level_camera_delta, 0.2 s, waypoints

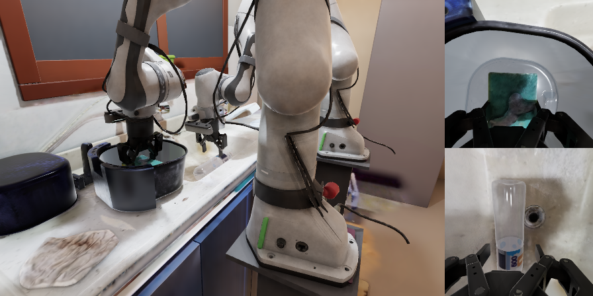R -45 404 1007, 5 99 13, -85 -2 52, 81. L -248 326 700, -9 99 9, 61 -2 79, 70. Camera 384, 0 35 94, 100 1 0

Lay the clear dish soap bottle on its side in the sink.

R522442512500499497501 L512429492497502501459
